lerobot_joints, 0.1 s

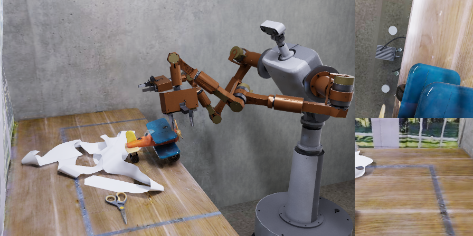R joints 151 -76 -63 -118 15 66 -5, 831 -434 214, 99 0 -15, 0 -100 0, 84. L joints -40 113 -113 -36 40 133 -118, 814 173 211, -5 25 -97, 98 20 0, 84. Base. Camera 1343 1640 813, -31 -89 -34, -95 33 0
{"right_j1.pos": 150.6, "right_j2.pos": -76.2, "right_j3.pos": -62.6, "right_j4.pos": -117.5, "right_j5.pos": 14.6, "right_j6.pos": 65.7, "right_j7.pos": -5.2, "right_grip.pos": 100, "left_j1.pos": -39.5, "left_j2.pos": 113.1, "left_j3.pos": -113.4, "left_j4.pos": -35.7, "left_j5.pos": 39.9, "left_j6.pos": 133.4, "left_j7.pos": -118.3, "left_grip.pos": 100, "forward.pos": 0.0, "left.pos": 0.0, "turn_left.pos": 0.0}

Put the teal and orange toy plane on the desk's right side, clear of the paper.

{"right_j1.pos": 150.6, "right_j2.pos": -76.2, "right_j3.pos": -62.6, "right_j4.pos": -117.5, "right_j5.pos": 14.6, "right_j6.pos": 65.7, "right_j7.pos": -5.2, "right_grip.pos": 100, "left_j1.pos": -39.5, "left_j2.pos": 113.1, "left_j3.pos": -113.4, "left_j4.pos": -35.7, "left_j5.pos": 39.9, "left_j6.pos": 133.4, "left_j7.pos": -118.3, "left_grip.pos": 100, "forward.pos": 8.9, "left.pos": 4.4, "turn_left.pos": 0.0}
